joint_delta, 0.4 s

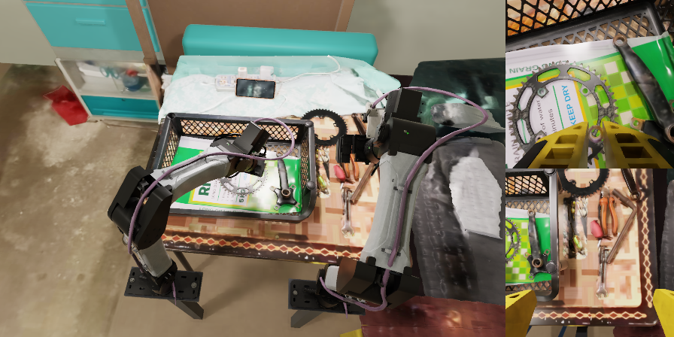R joints -12 77 98 -82 -5 -11, 278 -276 304, 49 -2 -87, 0 -100 2, 94. L joints -37 97 70 -31 -9 -19, 354 -2 119, 52 -19 -84, -28 -96 4, 11. Camera -167 -31 922, 53 3 -85, 7 -100 1

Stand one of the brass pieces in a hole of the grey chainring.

L520591527578517524496
